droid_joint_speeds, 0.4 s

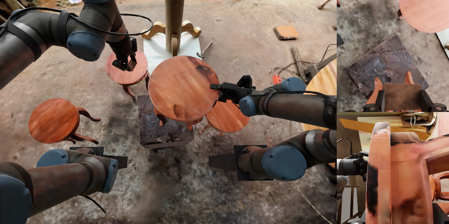R joints -69 -96 -147 -117 213 -90, 315 -182 782, 23 97 -2, -1 -2 -100, 74. L joints -101 -88 -112 -70 86 -75, 414 162 837, 1 -5 -100, 89 -45 3, 48. Camera 16 6 1428, 29 -1 -96, -1 -100 0

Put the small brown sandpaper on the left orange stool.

[0.00, 0.00, 0.00, 0.00, 0.00, 0.00, 0.61, 0.80, 0.40, -0.73, 0.36, -0.10, -0.74, 0.63]
